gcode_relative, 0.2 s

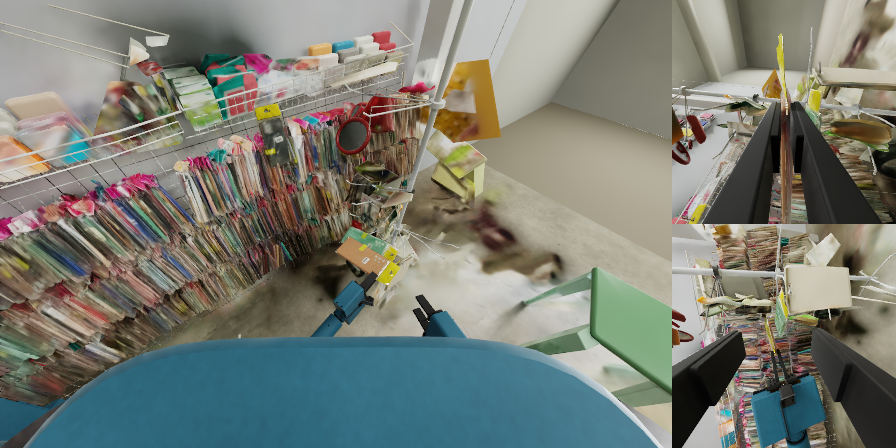R 308 -240 623, 93 25 -26, -25 -7 -97, 55. L 412 -118 602, 72 -68 11, 2 -13 -99, 7. Base. Camera 63 2 1287, 65 0 -76, -1 -100 0

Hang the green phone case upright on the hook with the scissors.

T1 G91 G1 X-0.2 Y1.0 Z-0.2 A0.0 B0.0 C0.3 S46.9
T2 G91 G1 X1.1 Y7.8 Z7.7 A-0.8 B2.7 C-1.1 S0.0
